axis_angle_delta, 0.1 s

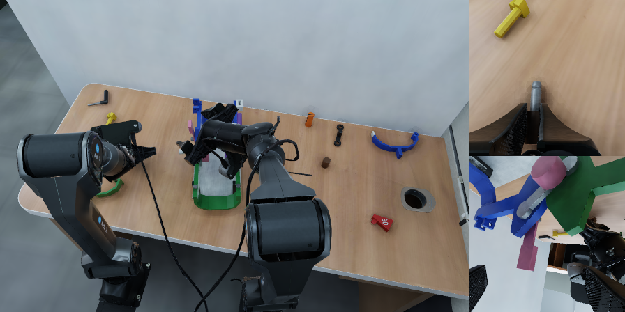R 312 70 164, 43 72 -55, -90 40 -18, 90. L 308 274 18, 58 32 -75, 45 -89 -3, 13. Camera -178 -117 807, 56 11 -82, 20 -98 1

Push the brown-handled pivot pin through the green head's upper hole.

right position: 0.0 0.0 0.0; rotation: -0.41 -0.32 -0.85 0.1; gripper: 9.1
left position: 0.0 0.0 0.0; rotation: 0.83 -0.43 0.36 0.1; gripper: 0.0
